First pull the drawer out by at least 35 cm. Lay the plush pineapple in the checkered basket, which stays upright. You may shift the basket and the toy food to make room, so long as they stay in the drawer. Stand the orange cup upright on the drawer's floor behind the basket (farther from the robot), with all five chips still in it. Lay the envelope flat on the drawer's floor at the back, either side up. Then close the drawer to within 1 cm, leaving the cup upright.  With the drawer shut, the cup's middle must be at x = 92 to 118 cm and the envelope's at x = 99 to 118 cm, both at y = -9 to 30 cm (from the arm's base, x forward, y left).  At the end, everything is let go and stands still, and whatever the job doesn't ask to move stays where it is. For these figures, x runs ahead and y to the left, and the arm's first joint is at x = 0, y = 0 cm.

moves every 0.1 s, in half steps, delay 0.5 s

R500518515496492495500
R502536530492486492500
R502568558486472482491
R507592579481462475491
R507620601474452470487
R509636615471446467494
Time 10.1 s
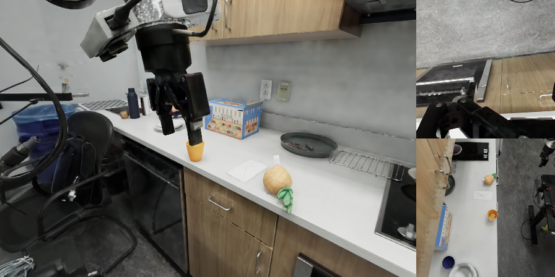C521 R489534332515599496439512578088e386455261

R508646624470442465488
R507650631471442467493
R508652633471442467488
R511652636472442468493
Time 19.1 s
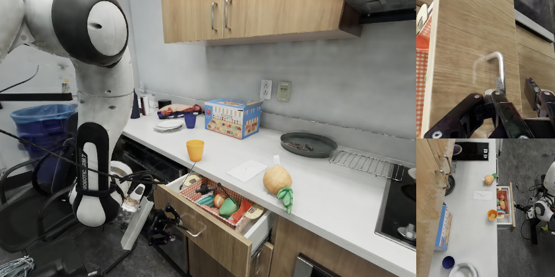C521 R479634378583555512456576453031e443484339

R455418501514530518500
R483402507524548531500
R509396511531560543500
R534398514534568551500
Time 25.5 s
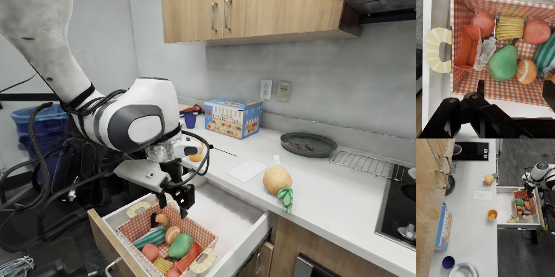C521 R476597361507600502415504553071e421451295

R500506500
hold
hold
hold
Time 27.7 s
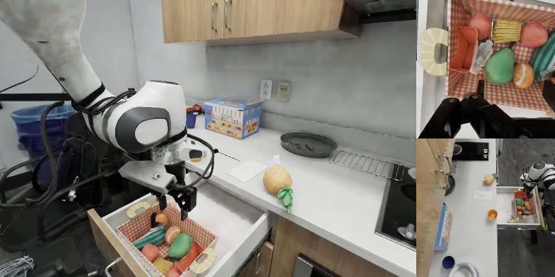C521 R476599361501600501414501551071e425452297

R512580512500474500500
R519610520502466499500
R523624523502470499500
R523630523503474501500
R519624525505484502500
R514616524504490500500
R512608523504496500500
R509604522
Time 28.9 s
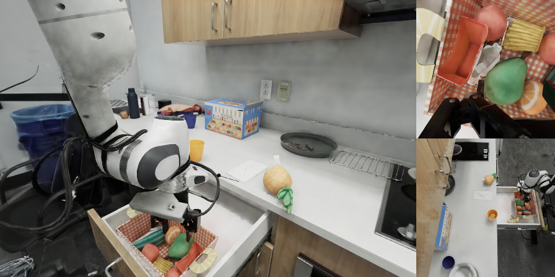C521 R477620361501600500406501534071e443461308

R496550502
R493548499
R495544498500500500460
R501536502502500499460
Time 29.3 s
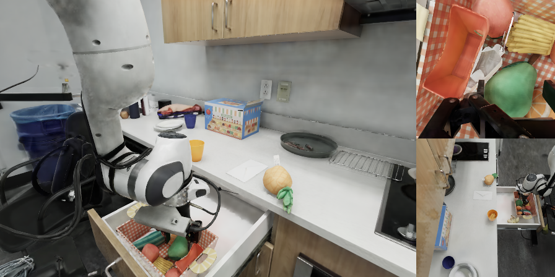C521 R478630362501600501406501533071e449468315

R502528504502500499460
R497522499500502500460
R498520494498502501460
R498518494498502501460
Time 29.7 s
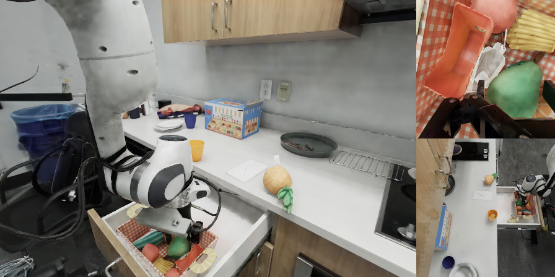C521 R478632363501600501406501533069e450469317

R498518494499500503460
R498518494
R498518494
R498518494
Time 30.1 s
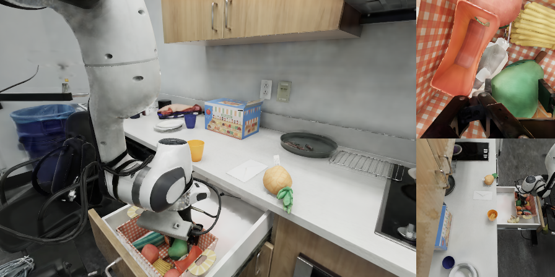C521 R479634364502600502406501533056e451471318

R498518494
R498518494
R498518494
R498518494
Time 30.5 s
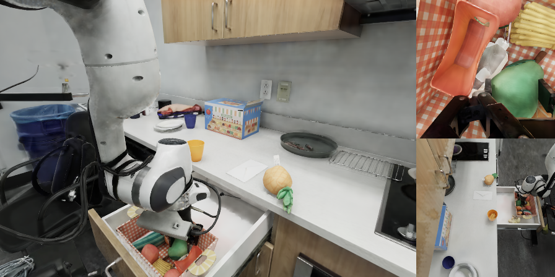C521 R479634364502600501406501533056e450471318

R498518494
R498518494
R498518494
R498518494
R498518494
R498496494
R498474496
R498434496
R498396496
R500360496
R498340490
R511338491
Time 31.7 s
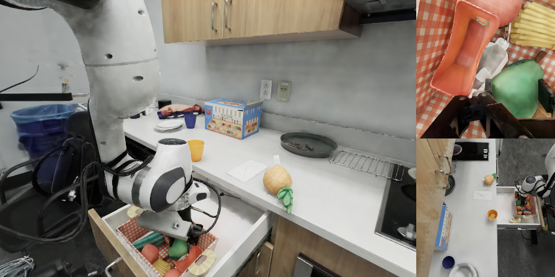C521 R479634364502600502406501533056e450470318

R526346494
R567390509
R601432529
R630468548
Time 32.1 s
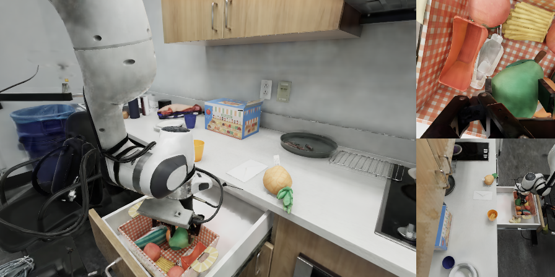C521 R480624367501600502406500535056e447465312

R645494561498496505490
R639536563498496505490
R627568560496494506490
R585608543496494506490
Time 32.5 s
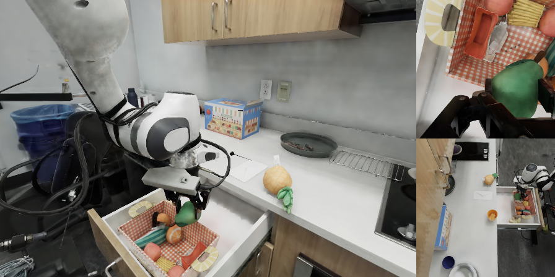C521 R486604369503600502406502535056e438457303

R548632528496494506490
R522640517498494505490
R511634517501494502490
R509610516
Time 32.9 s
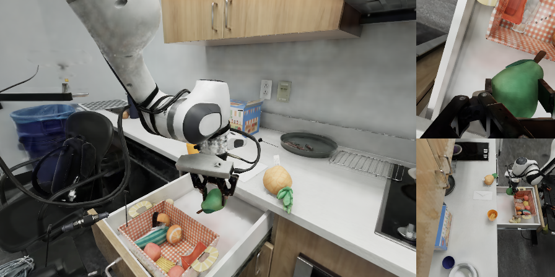C521 R506601376504600503407503536056e445462306

R510588513
R510566513
R510554513
R509532511
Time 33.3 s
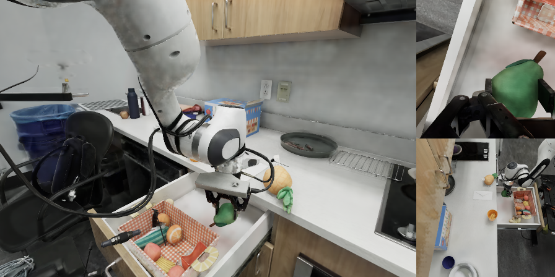C521 R513619379501600501406501535056e458474313

R509518511
R508504510501500497515
R508500508501500497515
R505500507499500498515
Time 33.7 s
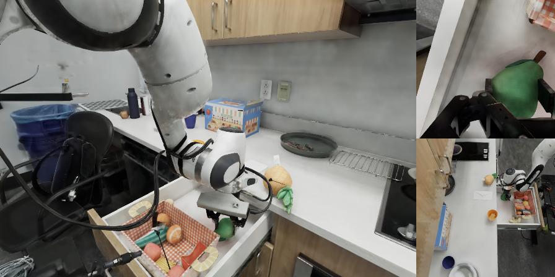C521 R513633379500600501406500533055e464483318

R504502505499500498509
R502502506
hold
hold
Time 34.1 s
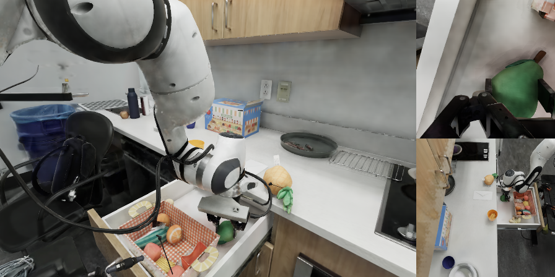C521 R514636380500600501406500533058e466485319

hold
hold
hold
hold
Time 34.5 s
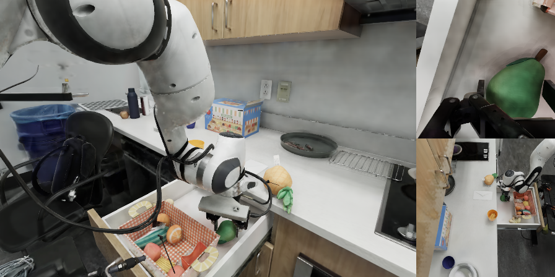C521 R514636381501600501406501533071e466486320

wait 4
R499476498
R499454498
R499412498
R496374495
R487336490
R480312482
R473302477498500505500
R469302472499498507500
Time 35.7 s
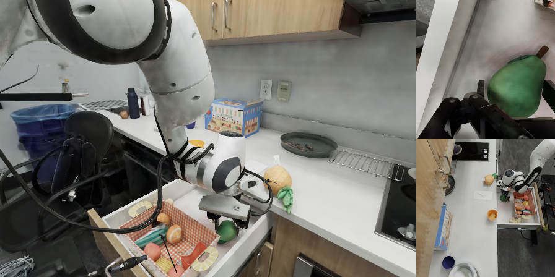C521 R516634382503600502406502533071e464483319

R478308474499492507500
R491316478499488507500
R526338489499480507506
R559358501499474509506
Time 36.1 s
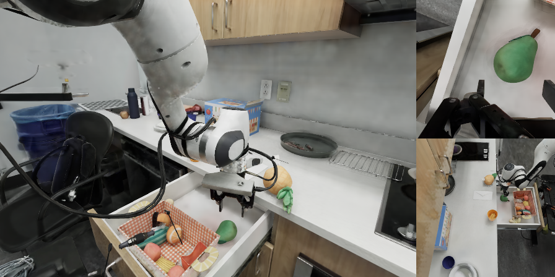C521 R519615384504600502406503535071e459475315

R598396518499466509510
R625430530500462511505
R631464539500462511508
R632490540500462511500
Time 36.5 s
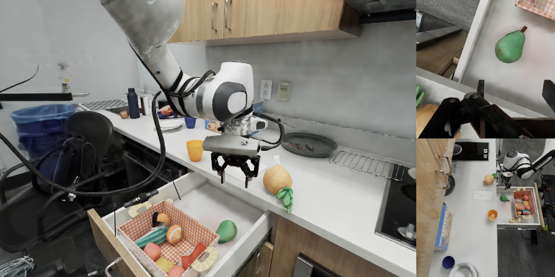C521 R520587383505600501406504533071e449464307

R609504537500468511506
R588506530499472509500
R555502523499480509500
R528498514500486506500
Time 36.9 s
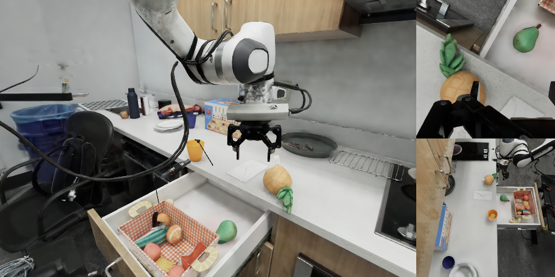C521 R534569384506600501402506521082e450464306

R510494509500490506500
R498492505500490506500
R493492503499490507500
R493494503499492507500
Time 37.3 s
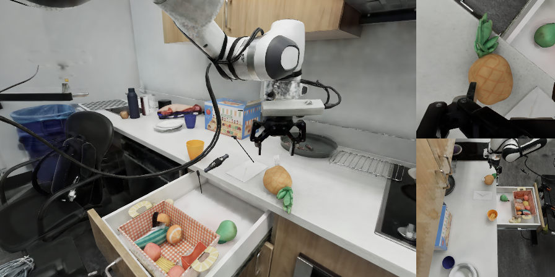C521 R551569389504600501400504508088e461475311

R493496503500494504500
R495500504
R496502502
hold
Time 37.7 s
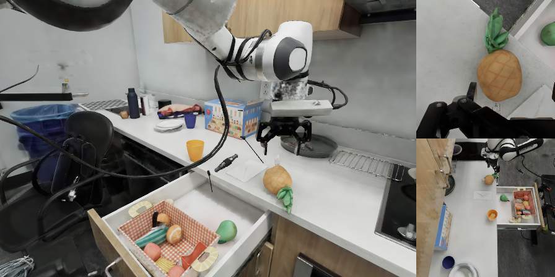C521 R553569389503600502400503506088e464478312

hold
hold
hold
hold
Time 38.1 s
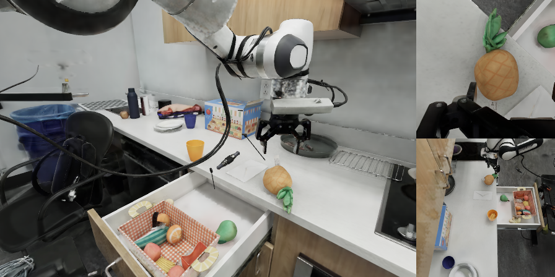C521 R553568390502600501400502503088e464478312

R505512511503492501500
R511526521501486502500
R520548533501478502500
R527564539500474500500
R525576535499478498500
R525580529498482496500
R521578519498488496500
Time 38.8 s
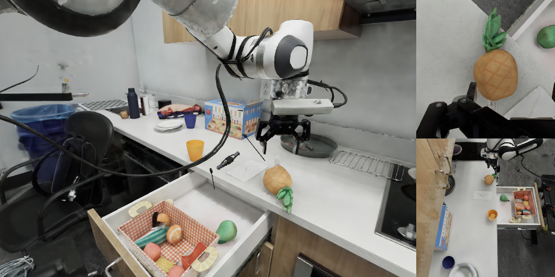C521 R553569390501600501400501501088e465479313

R521574515500492494500
R520572511501496491500
R519572509501498491500
R518566508501498491500
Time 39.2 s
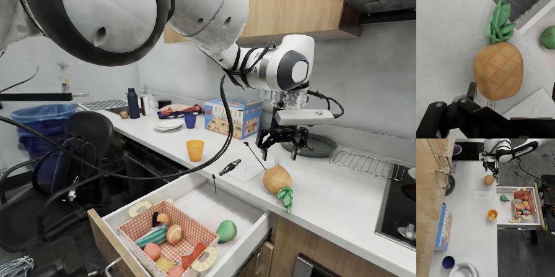C521 R554577394498600502400498490088e468485315

R515560505501498491500
R517540504498498490500
R516522502498498490500
R516510502498498490500
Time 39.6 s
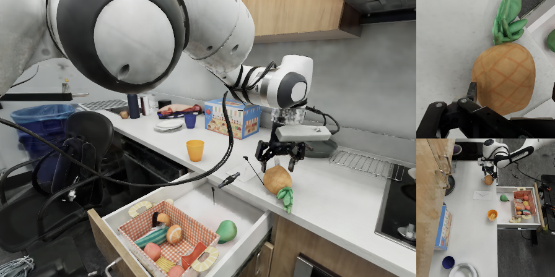C521 R554588395496600502401497487088e471491317

R516502502498498490500
R516502502498498490460
R516502502498498490460
R512502502499500492460
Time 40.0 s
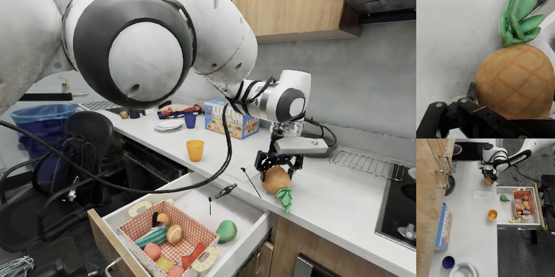C521 R555597396496600502401496487088e473495318

R506504500500500494460
R502504499498502496460
R498504496499502498460
R496504495500502500460
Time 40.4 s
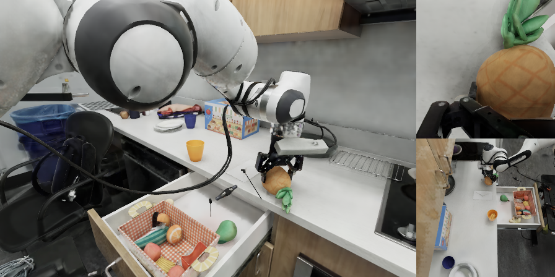C521 R555597396497600502401498486082e473495318

R496502495
R496502495
R496500495
R496500495
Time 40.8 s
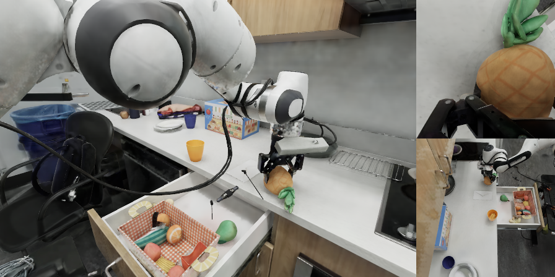C521 R557597397501600502401501485077e473495319

R494500496
R494500496
R494500496
R494500496
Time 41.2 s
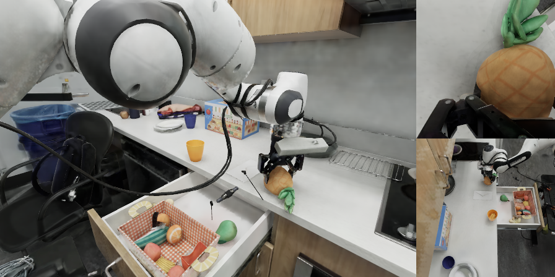C521 R557597397501600502401501486077e473495319

R497500497
hold
hold
hold
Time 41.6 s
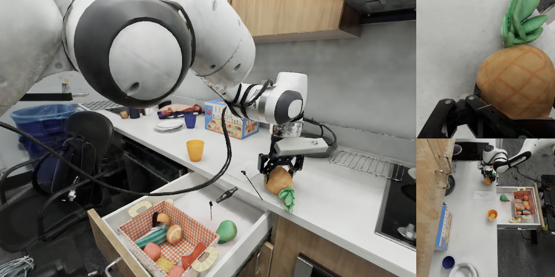C521 R557597396501600502401502486077e472495319

R498476501
R498452501
R472422490
R446398479499502503490
